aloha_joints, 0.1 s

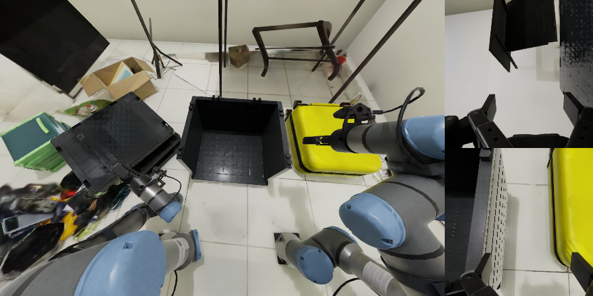R joints -68 -66 -107 -73 79 21, 452 -343 413, 45 -3 -89, -3 -100 1, 87. L joints -73 -99 -151 81 124 99, 373 466 369, 61 78 16, 6 16 -99, 78. Camera 213 35 865, 42 0 -91, 0 -100 0
[-1.267, -1.720, -2.635, 1.413, 2.156, 1.720, 0.89, -1.182, -1.149, -1.869, -1.268, 1.379, 0.362, 0.99]

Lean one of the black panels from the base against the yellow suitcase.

[-1.267, -1.720, -2.635, 1.413, 2.156, 1.720, 0.90, -1.087, -1.354, -1.764, -1.173, 1.316, 0.495, 0.99]
